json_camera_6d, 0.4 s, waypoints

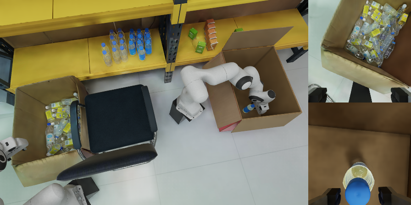R 927 29 1649, 3 33 94, 25 91 -33, 47. L -781 293 1006, 0 36 93, 78 -58 22, 78. Camera 1734, 0 -34 -94
{"right": {"position": [0.927, 0.029, 1.649], "rotation": [0.968, -0.244, 0.050, 0.247, 0.911, -0.330], "gripper": 0.047}, "left": {"position": [-0.781, 0.293, 1.006], "rotation": [-0.622, -0.730, 0.282, 0.783, -0.580, 0.225], "gripper": 0.078}}

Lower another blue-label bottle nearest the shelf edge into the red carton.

{"right": {"position": [0.858, -0.064, 1.510], "rotation": [0.926, -0.301, 0.228, 0.363, 0.876, -0.319], "gripper": 0.048}, "left": {"position": [-0.781, 0.293, 1.006], "rotation": [-0.622, -0.730, 0.282, 0.783, -0.580, 0.225], "gripper": 0.078}}
